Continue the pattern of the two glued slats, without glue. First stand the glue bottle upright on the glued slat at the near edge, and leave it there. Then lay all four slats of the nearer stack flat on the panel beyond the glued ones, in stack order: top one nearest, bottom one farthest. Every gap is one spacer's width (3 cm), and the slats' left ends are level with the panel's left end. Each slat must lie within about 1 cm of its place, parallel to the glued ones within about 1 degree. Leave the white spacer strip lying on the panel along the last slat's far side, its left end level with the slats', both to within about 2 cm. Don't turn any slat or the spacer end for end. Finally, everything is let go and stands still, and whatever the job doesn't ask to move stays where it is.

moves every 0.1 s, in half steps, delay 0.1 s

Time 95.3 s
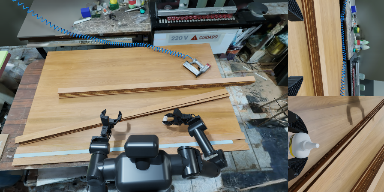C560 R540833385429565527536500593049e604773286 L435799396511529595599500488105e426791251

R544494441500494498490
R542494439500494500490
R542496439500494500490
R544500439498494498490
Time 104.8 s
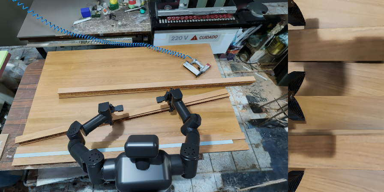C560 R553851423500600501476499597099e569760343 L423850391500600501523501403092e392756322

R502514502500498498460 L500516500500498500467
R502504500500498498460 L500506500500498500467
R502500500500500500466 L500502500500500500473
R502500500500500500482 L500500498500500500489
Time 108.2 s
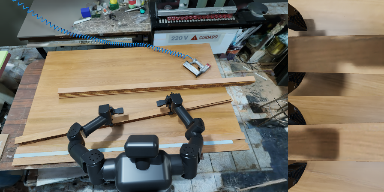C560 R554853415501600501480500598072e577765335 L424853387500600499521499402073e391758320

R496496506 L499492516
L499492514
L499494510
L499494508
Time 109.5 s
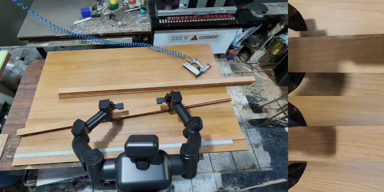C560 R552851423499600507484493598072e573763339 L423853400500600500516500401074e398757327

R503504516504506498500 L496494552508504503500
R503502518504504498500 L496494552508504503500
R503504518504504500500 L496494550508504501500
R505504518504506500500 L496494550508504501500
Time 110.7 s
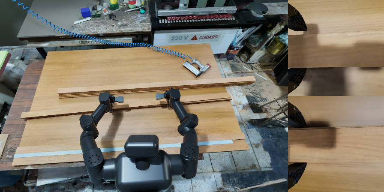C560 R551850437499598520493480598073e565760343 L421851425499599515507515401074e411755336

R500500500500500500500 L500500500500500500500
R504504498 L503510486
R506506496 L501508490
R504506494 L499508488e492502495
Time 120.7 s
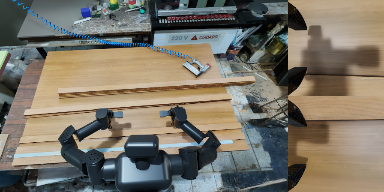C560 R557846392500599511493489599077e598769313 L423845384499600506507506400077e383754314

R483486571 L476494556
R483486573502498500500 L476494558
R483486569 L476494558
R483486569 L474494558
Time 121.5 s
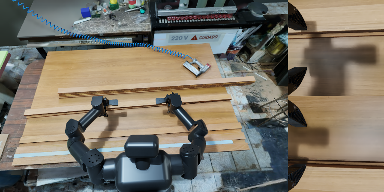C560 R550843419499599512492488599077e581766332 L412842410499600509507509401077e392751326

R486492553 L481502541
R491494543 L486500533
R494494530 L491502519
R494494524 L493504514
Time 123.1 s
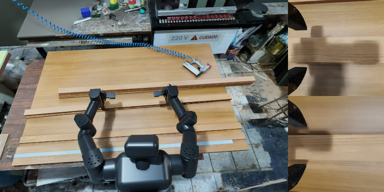C560 R547842435500599512492488599077e563757346 L405841425499600510508510401077e408750337

R498496502 L498502496
hold
hold
hold
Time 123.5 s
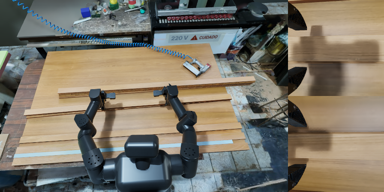C560 R546842436499599512492488599077e563757346 L406842424499600509508509401077e408750337

hold
hold
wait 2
R500514502 L500512502
R500524504 L500522502
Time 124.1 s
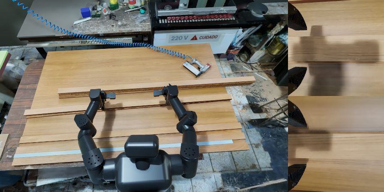C560 R547842436499599512492488599077e562757346 L406842424499600509508509401077e409750337

R500524502 L500522500e516508503
R500514502 L498516500e508506501
R500506502500498500472 L500506500502500500472
R498500502502498500472 L500500502502500500472e490502495
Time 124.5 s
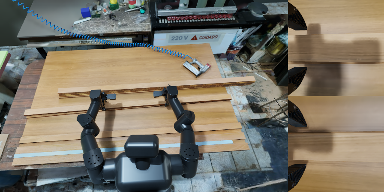C560 R547846436499599512492488599075e559756347 L406846424499600509508509401074e413751339

R500498502502500500479 L500500500502500500479
R500502500500500500492 L502500502500500500492
R500502500500500500494 L502500502500500500494
R500502500500500500494 L502500502500500500494
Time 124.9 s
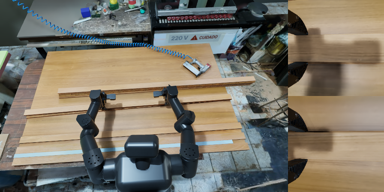C560 R546846436499599513492487599057e559756347 L405846424499600509508509401056e411751338

R500502500500500500494 L502500502502500500494
R500488496500500500504 L502486498502500500504
R500472494 L502470494
R498476500 L500474500
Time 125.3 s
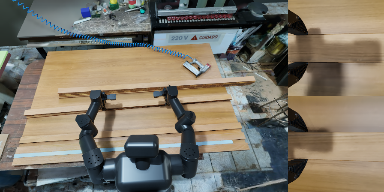C560 R547845435499599512492488599056e561756346 L406845423499600509508509401056e410752337

R498486506 L499486508
R500494504 L502492506
R500492506 L502492506
R498492506 L500492506
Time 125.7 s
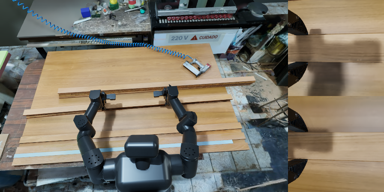C560 R547843435499599512492488599056e563757345 L406843423499600509508509401056e407751336

R498494506 L500492506
R498494504 L500492506
R500496504 L500494504
L500496502
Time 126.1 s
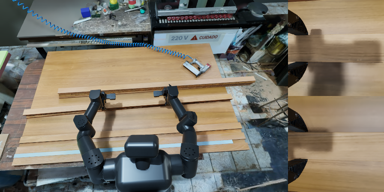C560 R547843435499599512492488599056e563757346 L406842423499600510508510401056e406751336

hold
hold
R504500478 L503500482
R505500458 L507500462
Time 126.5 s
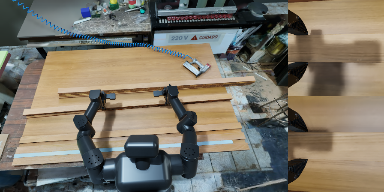C560 R547842436499599513492487599056e563757346 L406842423499600510508510401056e406751336

R509504436 L510504441
R509506426 L511504431
R506504440 L508504444
R506508438498500500500 L508508446498502500500
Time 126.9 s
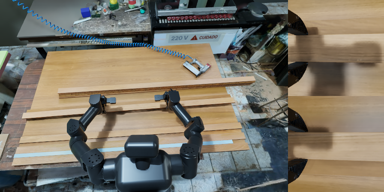C560 R549842424499599513492487599056e577765336 L408842412499599510508510401056e393753326

R509510432 L508510438
R509512432 L508512438
R509512432 L511512437
R509510430500500500500 L511512435
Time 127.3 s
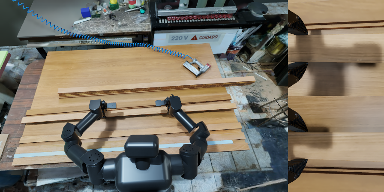C560 R550843411499599512493488599057e586769327 L409843401499600510507510401056e386753318

R509512432 L508512438
R509516436 L508516442
R506516444 L508516448500502498500
R503514454 L505514456
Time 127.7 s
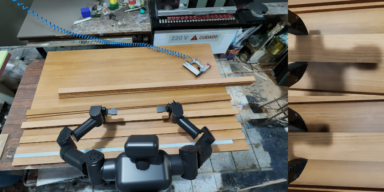C560 R552846399499599513493487599057e593771318 L411845389499600510507510401056e381753311

R503516464500500500500 L504516468
R506516472 L506516474
R504516474 L504516476
R501514482 L503516482
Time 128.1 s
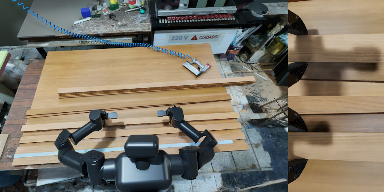C560 R553848393499599513493487599057e595771314 L412848384499600510506510401056e379754307

R501514486 L501516488
R501514488 L501516488
R501514492 L501516492
R500514494 L500516494
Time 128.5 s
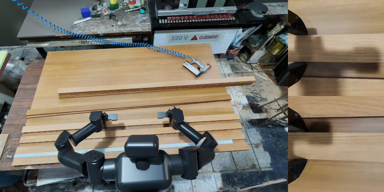C560 R553851390500599513493487599057e596772312 L412850381500599510506510401056e379755306

R500514496 L500516496
R498514496 L498514496
R498508496 L498510496
R498506496 L498506496
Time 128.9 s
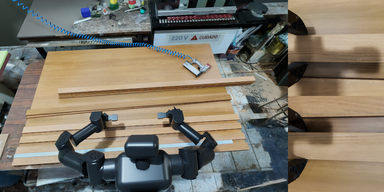C560 R554853390500599513493487599057e596773311 L412852381500599510506510401056e379755306

R498506496 L498506496
R498506496 L498506496
R498504496 L498504496
R498504496 L498504496
R500504496 L500504498
R500504496 L500504498
R498502496500502500514 L498502496500500502515
R500502496500502500514 L498500496500500502515
R500484498498500500511 L502486496498500500511
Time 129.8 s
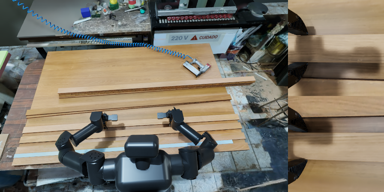C560 R553853390499599513494487599062e595773311 L412852382499599511506511401061e379755306

R502466502500500500505 L502470498
R497466536502500500518 L500470528500500500521
R495476564502500500517 L498480554502498500521
R495482564502500500513 L498488554502498500516
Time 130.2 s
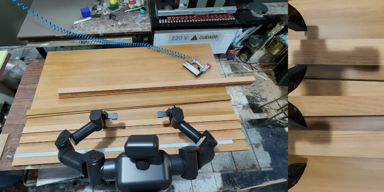C560 R553849393499599513492487599077e595772314 L412848385499600510506510401078e380754308

R498488562502500498505 L498492554500498500506
R495492566 L498496562
R495490564 L498496558
R497490566 L496498554
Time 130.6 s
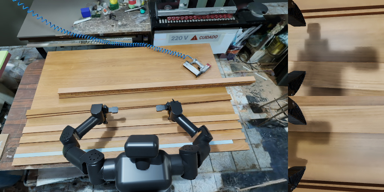C560 R551847406500599513491487599085e588770323 L412847397499599511507511401090e386755316

R497492570502500500500 L498498558
R495492564 L496498554500498500500
R498494560 L496498552
R496496556502500500500 L497502548
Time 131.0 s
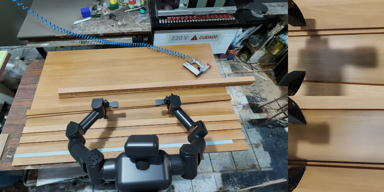C560 R550846419499599514491486599085e581768331 L412846409500599511508511401090e393755323

R498496550 L499500542500498502500
R501498540 L496500532
R502498526 L497500520
R500496522 L497502516
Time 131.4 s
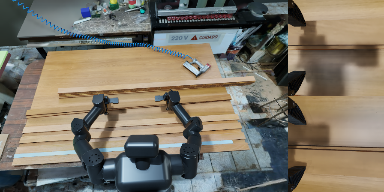C560 R549846428499599515490485598085e573764338 L412846417499599511509511401090e400755330

R501498520 L499502516
R499498520 L501500516
R501498516 L497500514
R501498514 L497502512
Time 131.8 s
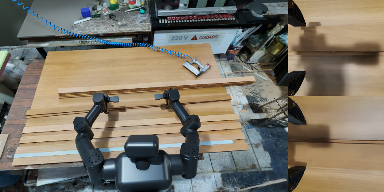C560 R549846432499599515490485598085e569762341 L412846420499599511509511401090e404754333

R501498516 L499502512
R501498516 L499500512
R501498510 L499500508
R502498504
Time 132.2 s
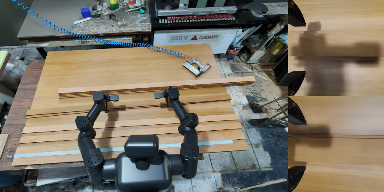C560 R548846435499599515490485598085e566760343 L412846423499599511509511401090e407754335

hold
hold
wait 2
R502516502 L500512500
R502534504 L500524502502498500500
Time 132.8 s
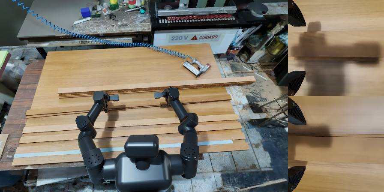C560 R548846435499599515491485598085e564759344 L412847423499599511509511401090e408754335

R500538502 L500526502
R502530502 L500526498
R502514502500500500474e483494507 L500514498498500500469
R504502500500500500474e502502498 L498506498498500500469
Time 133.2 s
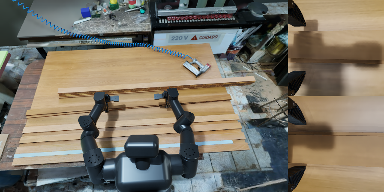C560 R548852436499599515490484598085e558757346 L412851424499599512509512401090e412755336

R504500500502500500479 L498502498500500500475
R500502498500500500491 L498502496500500500490
R500504496 L498504496
L498504496
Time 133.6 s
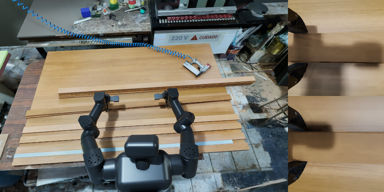C560 R548852436499599516490484598061e558757346 L412851424499599512509512401061e412755337

L498504496
L498504498
R501502492 L498502502
R501504488498504500500 L498498506502502500500
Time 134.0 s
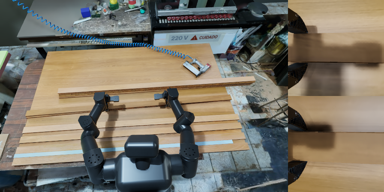C560 R548853436499599516490484598060e558757346 L412851424499599512509512401060e412755337

R501504484 L499494514506504500500
R501504482496504500500 L499492518508504501500
R501506480 L499492520510504501500
R501506480 L501492520508502501500
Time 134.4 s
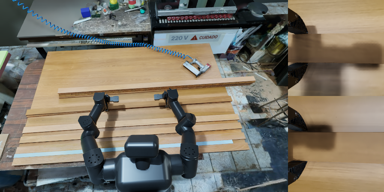C560 R548852434500599516493484599060e561760344 L411852424499599514507514401060e412755336

R503506488496502500518 L501494512504502500518
R502506496496502500518e491488509 L501494508502502500518
R502496500496500500513 L502492504498500500513
R505484508498498498505 L502492500496500500505
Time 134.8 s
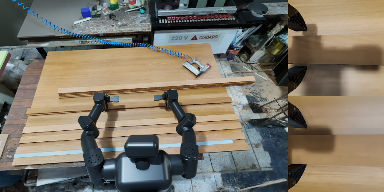C560 R548854432499599513494487599073e562760344 L411851426499599516506516401073e412755336

R501480510 L502490500
R499482508498502500500 L500490498496500500500
R497482508 L500490498494500500500
R497486508 L502492502
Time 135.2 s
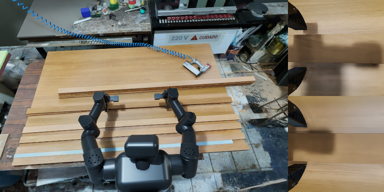C560 R549851433500599511494489599077e561758345 L411851425499599513507513401078e413754337

R500492506 L500494502
R500494504 L500496500
R500494504
R500496504e494492506
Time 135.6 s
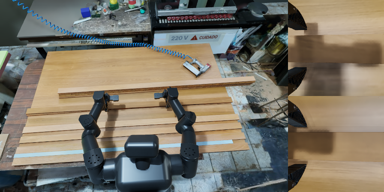C560 R549850433500599511494489599077e561757346 L411850425499599512506512401078e414753338

R500496504e494492506
R502496504
hold
Re492496503
